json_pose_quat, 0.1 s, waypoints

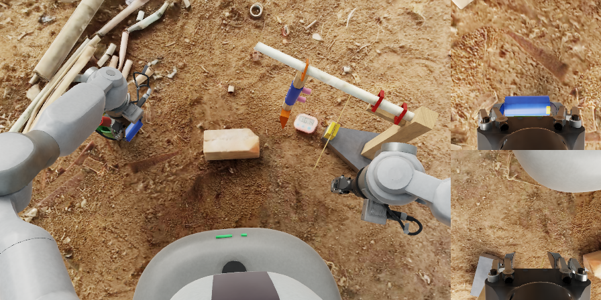R 290 -275 304, 7 -1 -100, 21 98 0, 54. L 527 309 98, -3 2 -100, -82 57 3, 71. Camera 148 25 1255, 26 0 -97, -2 -100 0
{"right": {"position": [0.290, -0.275, 0.304], "rotation": [0.034, 0.103, 0.994, -0.003], "gripper": 0.054}, "left": {"position": [0.527, 0.309, 0.098], "rotation": [0.007, 0.463, -0.886, -0.016], "gripper": 0.071}}

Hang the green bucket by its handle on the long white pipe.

{"right": {"position": [0.289, -0.274, 0.304], "rotation": [0.034, 0.103, 0.994, -0.002], "gripper": 0.055}, "left": {"position": [0.530, 0.307, 0.142], "rotation": [0.003, 0.461, -0.887, -0.011], "gripper": 0.030}}
